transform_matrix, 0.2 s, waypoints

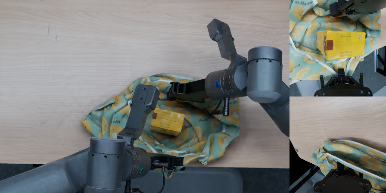R 327 1 65, -2 58 -82, -11 -81 -57, 0. L 191 13 63, 8 -42 -90, -11 -91 41, 0. Camera 162 56 1071, 16 0 -99, 2 -100 0
right matrix: 0.993 -0.114 -0.019 0.327 -0.082 -0.814 0.576 0.001 -0.081 -0.570 -0.818 0.065; gripper: 0.000
left matrix: 0.991 -0.107 0.083 0.191 -0.062 -0.906 -0.418 0.013 0.120 0.409 -0.905 0.063; gripper: 0.000

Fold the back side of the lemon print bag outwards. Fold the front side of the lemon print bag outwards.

right matrix: 0.994 -0.111 -0.018 0.343 -0.081 -0.816 0.573 -0.002 -0.078 -0.568 -0.819 0.053
left matrix: 0.991 -0.109 0.078 0.176 -0.067 -0.908 -0.414 0.016 0.116 0.405 -0.907 0.048
